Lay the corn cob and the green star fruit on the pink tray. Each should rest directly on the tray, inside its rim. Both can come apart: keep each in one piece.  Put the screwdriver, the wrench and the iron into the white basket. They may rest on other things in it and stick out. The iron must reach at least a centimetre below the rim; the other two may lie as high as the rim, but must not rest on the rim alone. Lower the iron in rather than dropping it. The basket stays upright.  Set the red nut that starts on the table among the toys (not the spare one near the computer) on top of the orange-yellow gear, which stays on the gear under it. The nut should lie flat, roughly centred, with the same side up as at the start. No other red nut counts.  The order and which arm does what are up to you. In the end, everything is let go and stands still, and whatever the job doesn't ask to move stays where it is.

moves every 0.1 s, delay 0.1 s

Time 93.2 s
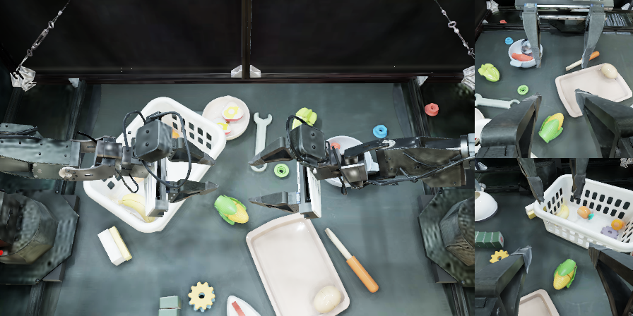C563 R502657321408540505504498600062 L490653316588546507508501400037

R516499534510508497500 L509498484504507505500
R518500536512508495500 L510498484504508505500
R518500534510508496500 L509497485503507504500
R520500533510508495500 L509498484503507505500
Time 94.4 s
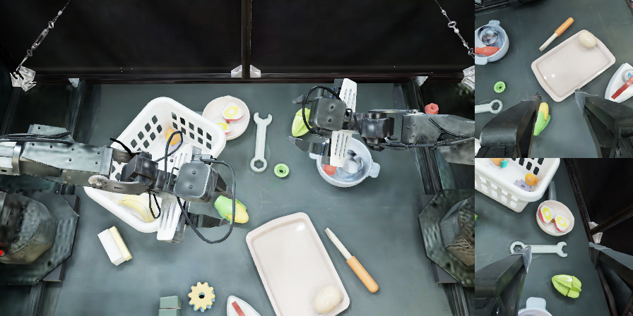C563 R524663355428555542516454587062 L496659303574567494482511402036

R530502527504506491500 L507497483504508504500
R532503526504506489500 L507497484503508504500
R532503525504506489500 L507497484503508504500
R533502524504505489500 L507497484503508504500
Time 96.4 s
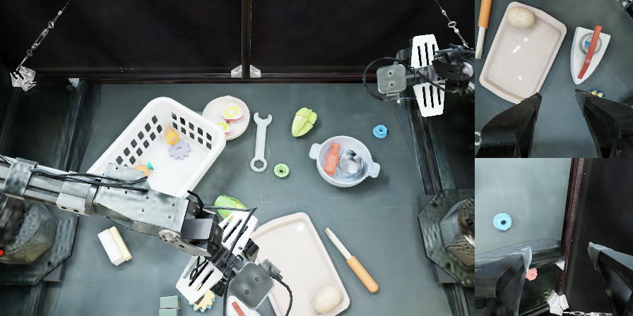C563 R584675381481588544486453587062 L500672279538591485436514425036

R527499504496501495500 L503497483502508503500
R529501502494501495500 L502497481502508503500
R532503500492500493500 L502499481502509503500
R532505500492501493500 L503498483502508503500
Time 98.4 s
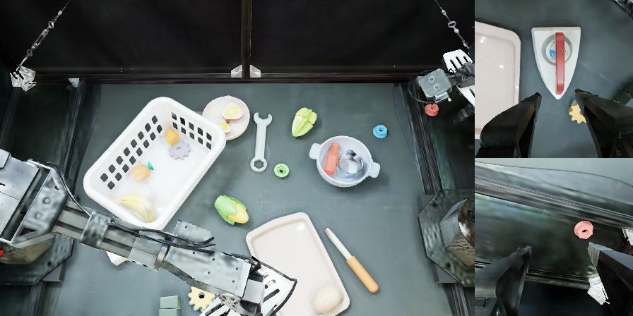C563 R617692374500600499474501597062 L500690265506599489415499447036

R501500502 L502490493499502498500
R501499502 L503488494499502497500
R501499502 L502487494499502497500
R501499502 L503487495499501497500
R501498502 L503487495499501497500
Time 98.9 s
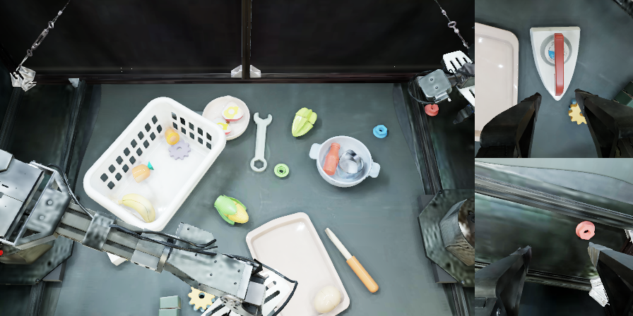C563 R617692374500600498475502597062 L500690265506599489415499448036

R501499501 L502490495
L501491497
L501492498
L501493500
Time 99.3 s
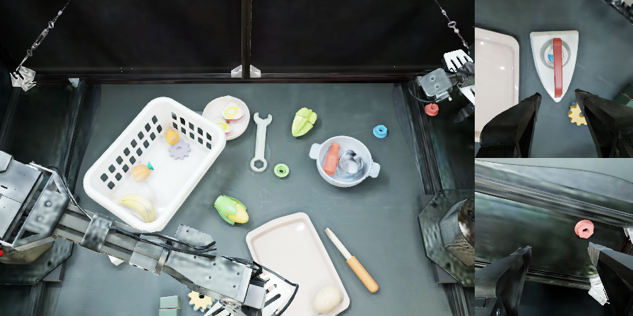C563 R617692375500600499475501597062 L501688264508599488414500448036

L500496500
hold
hold
hold
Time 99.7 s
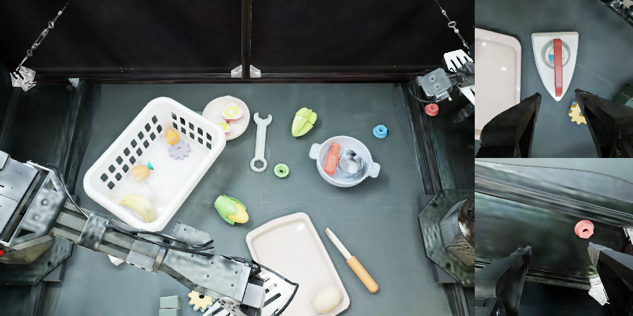C563 R617692375500600499475501597062 L501687264508599488414501448036

hold
L498508497
L496516494
L496522493
L496524495
L497524497
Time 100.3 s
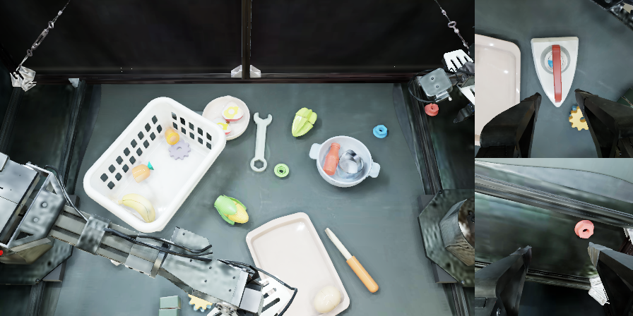C563 R617692375500600499475501597062 L501690261511599487414503449036

L497522500501500503500
L496522500501500504500
L497521500501500503500
L497521500501500503500
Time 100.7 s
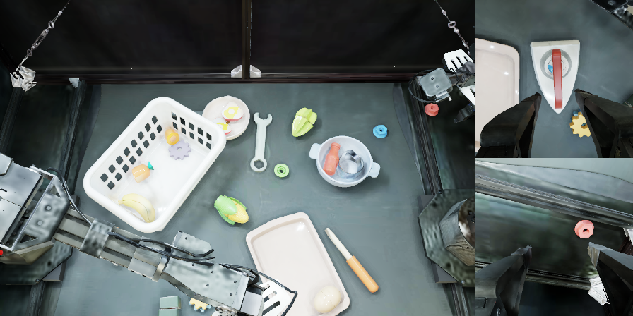C563 R617692375500600499475501597062 L502693261511599487414503449036

L497522500501500503500
L497522500501500503500
L497522500501500503500
L496519500501500504500
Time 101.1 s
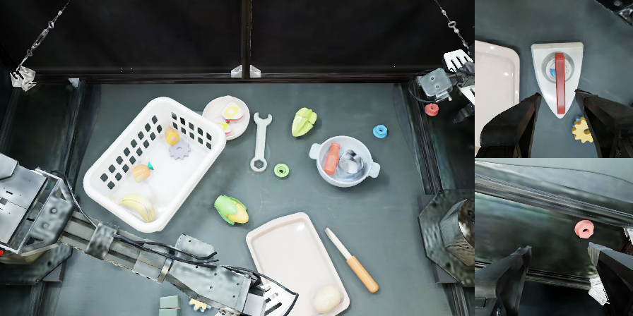C563 R617692375500600499475501597062 L503695261512598487414503449036

L495516500501500504500
L495513501501500503500
L496512500
L496511500
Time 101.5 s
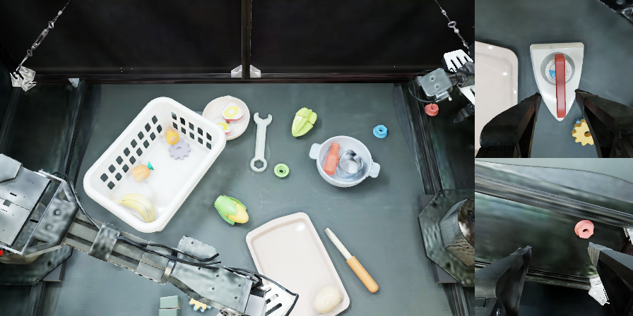C563 R617692375500600499475501597062 L503697261511599487414502449036

L496512501
L496510500
L497507501
L498504500
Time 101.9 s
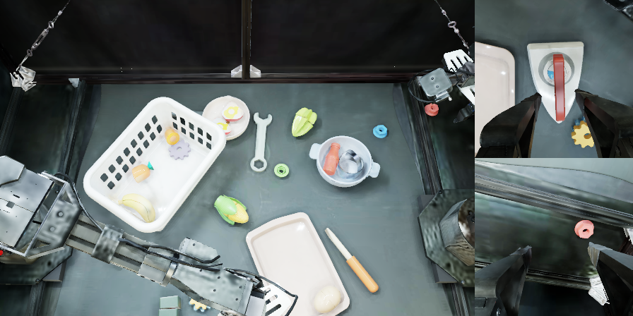C563 R617692375500600499475501597062 L502699261509599488414501449036

L499502500
hold
hold
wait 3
L500499499500500500463
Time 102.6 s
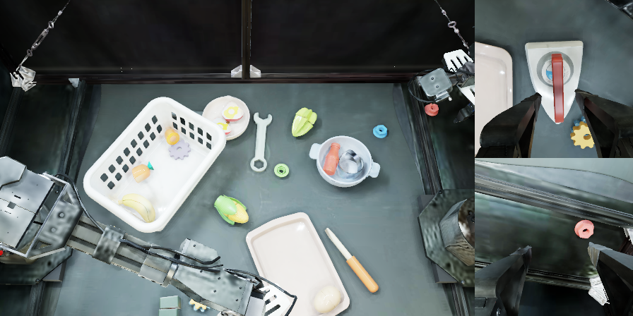C563 R617692375500600499475501597062 L502700261508599488414501449036

L500499500500500500463
L500499500500500500478
L500499500500500500491
L500499500500500500491
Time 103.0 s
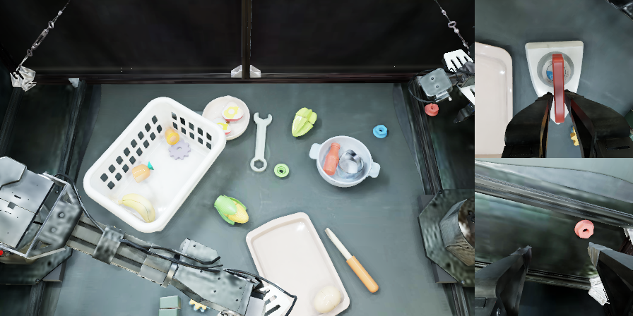C563 R617692375500600499475501597062 L501700261508599488414501449010

L500499500500500500491
L501489501
L500479501
L500457509500503499490
L501438516500505497490
L500430529500510495490
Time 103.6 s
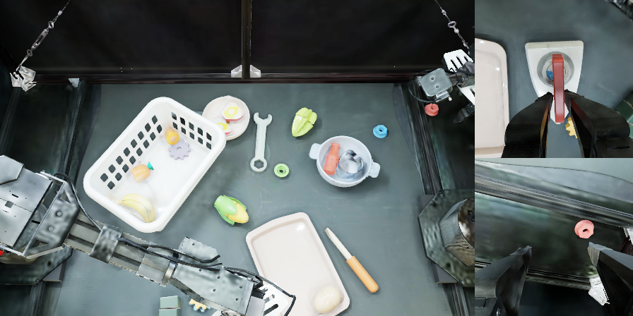C563 R617692375500600499475501597062 L499692262504599489412498452010

L498435543500512495491
L496449547501512495490
L495460543501511495490
L492468539501511496490
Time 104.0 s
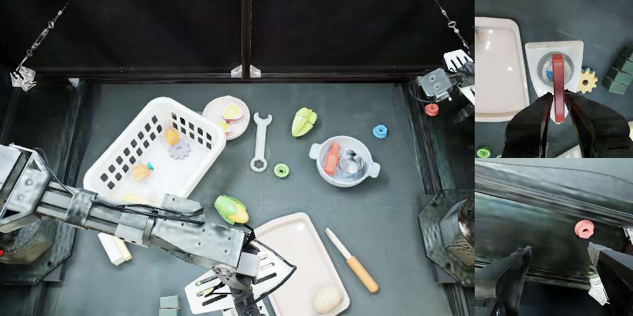C563 R617692375500600499475501597062 L497675276506599489406502467010

L493479527500507498491
L491482529500507498491
L489484533501510498491
L486482539501512498490
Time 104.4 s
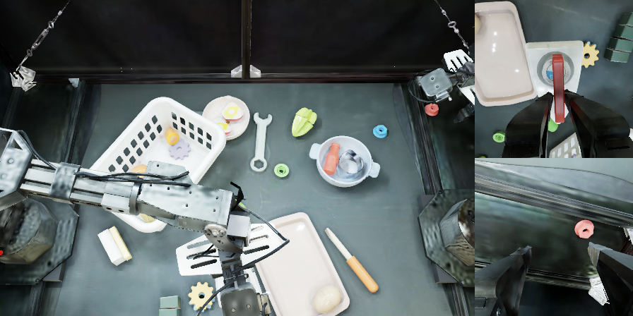C563 R617692375500600499475501597062 L494670286505599489402503480010

L490485530501507498491
L489487530501507498491
L486488533501510498490
L483488539501513498490
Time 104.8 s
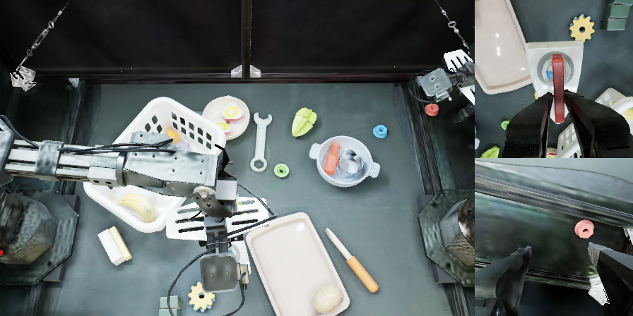C563 R617692375500600499475501597062 L490667296505599489400504493010

L488490531501508499491
L486491530501507499491
L483491531501511499491
L481489537501513499491
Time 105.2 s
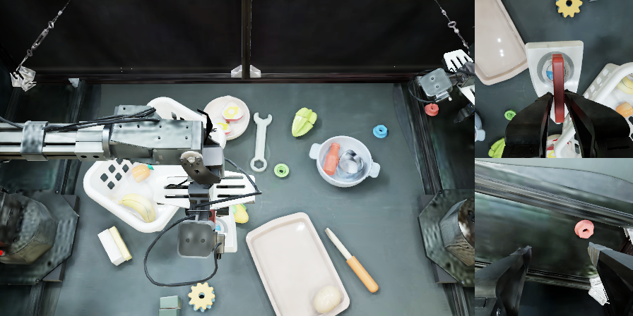C563 R617692375500600499475501597062 L485664306505599489400506507010

L486492530501507499491
L485493529501507499491
L481492530501511499490
L478490536501513499491
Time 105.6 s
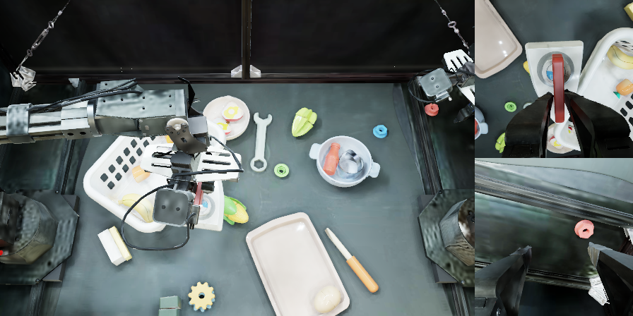C563 R617692375500600499475501597062 L480662317504599489402506521010

L484493527501507499491
L483495527501508500490
L480496528501512500491
L477495533501512500491
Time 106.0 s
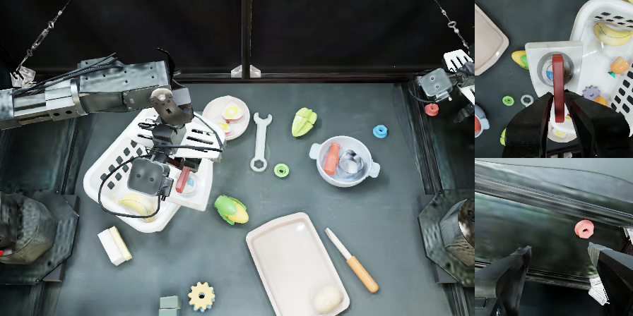C563 R617692375500600499475501597062 L474660326504599490407507535010

L475502536501511500491
L475510534501512500491
L480511526501510500491
L484519521501507500491
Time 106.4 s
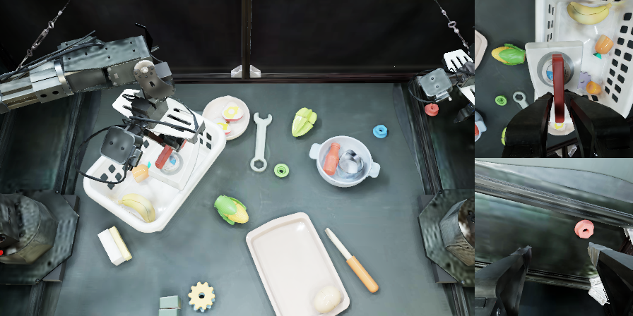C563 R617692375500600499475501597062 L466661338503599490413507548010

L486527517501507500491
L489535513501505500490
L491538510
L494539506500501500490
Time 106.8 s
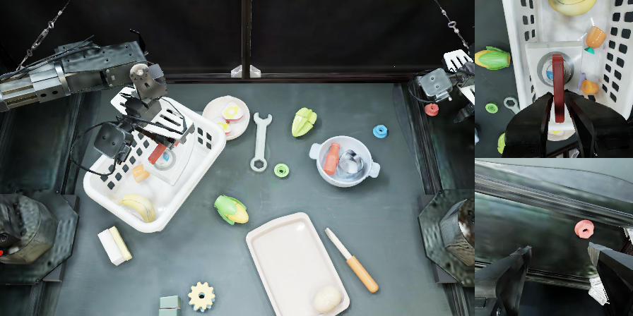C563 R617692375500600499475501597062 L463672342503600491416508554010

L496541504
L497529503
L497527502
L497528501
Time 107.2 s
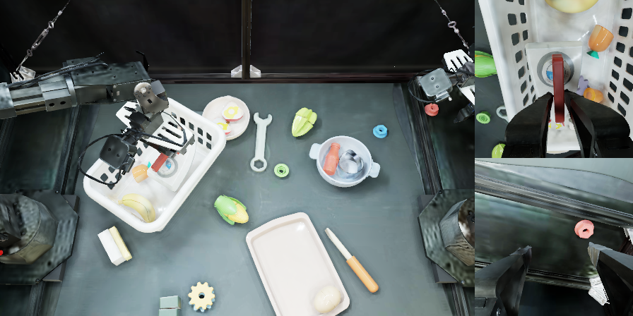C563 R617692375500600499475501597062 L462682342504600491417508555010

L498529502
L497520502
L497517501
L497517501
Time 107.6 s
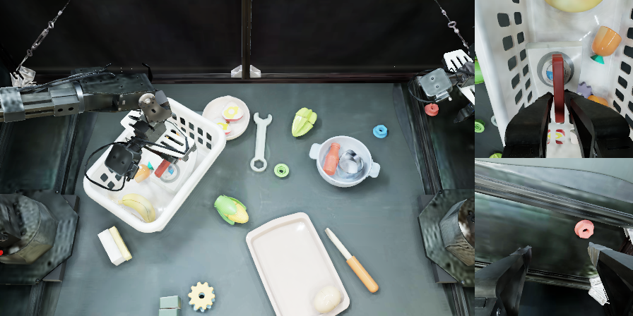C563 R617692375500600499475501597062 L462688343504600491417508555010

L497517501
L496515501
L497514501
L496513501
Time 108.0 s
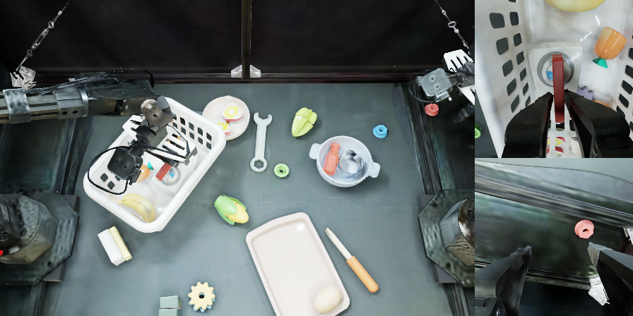C563 R617692375500600499475501597062 L462692343504600492417508555010

L497513501
L496513501
L496510501
L497507501
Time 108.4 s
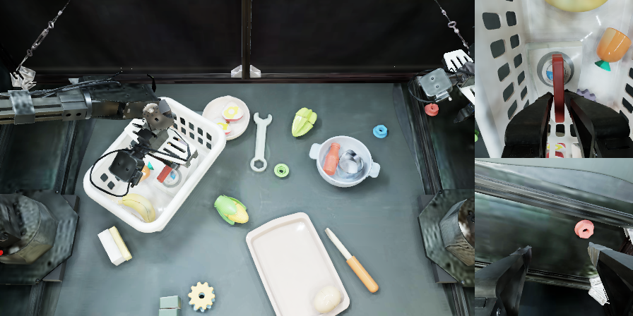C563 R617692375500600499475501597062 L462695343504600492417508555010

L496506501
L496506501
L496505501
L496505501
L497503501
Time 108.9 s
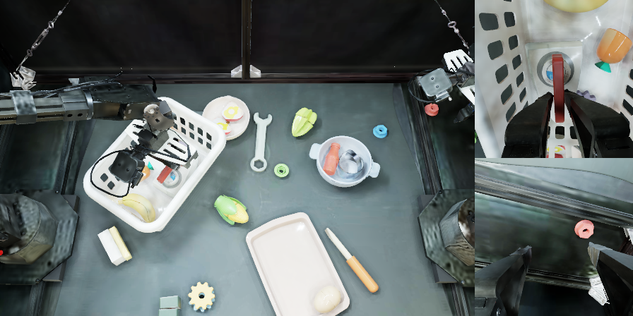C563 R617692375500600499475501597062 L462695343504600491417508555010

L498502500
hold
hold
hold
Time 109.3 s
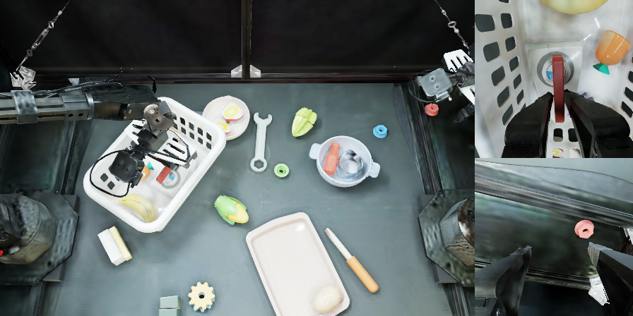C563 R617692375500600499475501597062 L461696343503600491417508555010

hold
L500500500500500501523
L500500500500500501523
L501499500500500500518
L502498501
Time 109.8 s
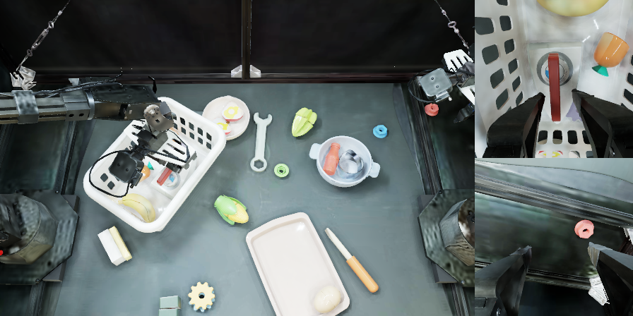C563 R617692375500600499475501597062 L461696342502600490417507555032

L502487501
L502476501
L506458503
L510447505501498499500
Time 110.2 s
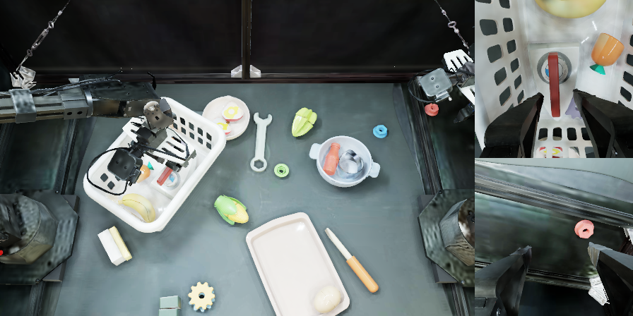C563 R617692375500600499475501597062 L461691342501599490417507555032

L513449507501496499500
L516454507500496499500
L519463508500495499500
L522470509499494500500
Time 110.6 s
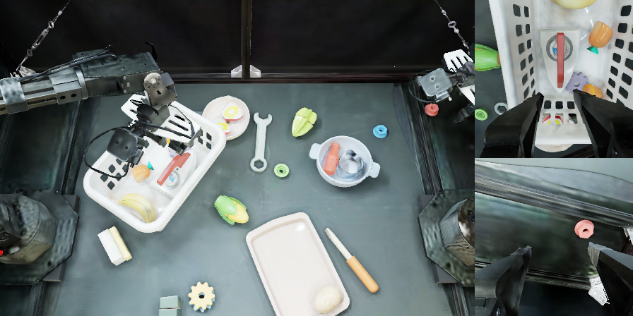C563 R617692375500600499475501597062 L466675345501599490414506551032

L524479510499494500500
L526482511499494500500
L527487512499493500500
L527489512499492500500
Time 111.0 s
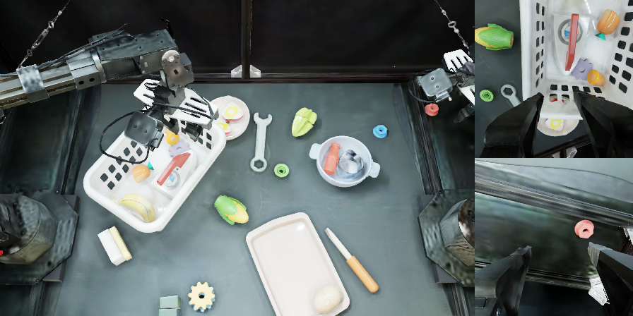C563 R617692375500600499475501597062 L474670349500599488411506544032

L528493513499492500500
L528495513499492500500
L528497513499493500500
L527498513500493500500
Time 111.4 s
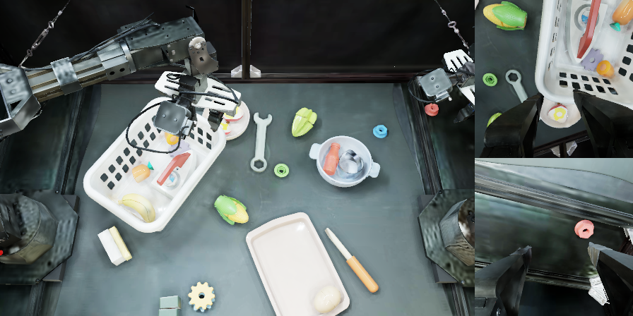C563 R617692375500600499475501597062 L484670353500599487407504536032

L527500513500492500500
L527500512499492500500
L526502512499493500500
L525503512500493500500
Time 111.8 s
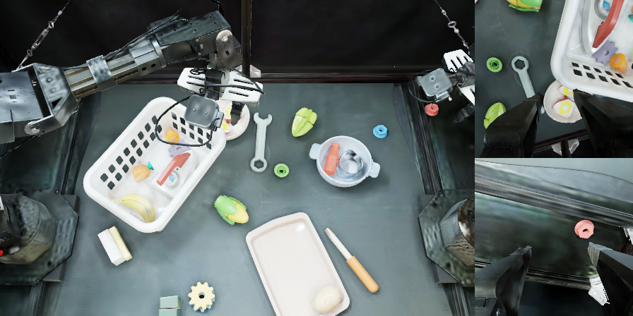C563 R617692375500600499475501597062 L493672357498599485404502527032

L524505511500494499500
L523506511500494499500
L523509511500493499500
L524511511500493499500
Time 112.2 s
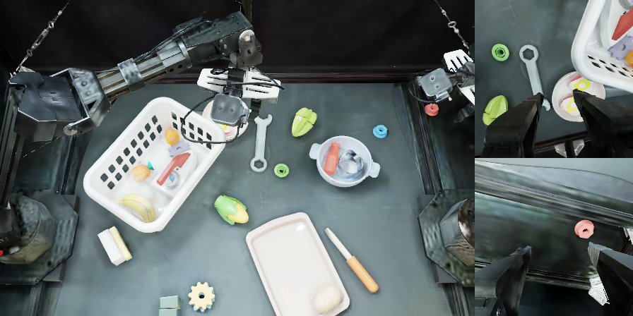C563 R617692375500600499475501597062 L500677361498599485402501520032

L522518510500494499500
L521524509500495498500
L519525508500495497500
L514514507501496496500
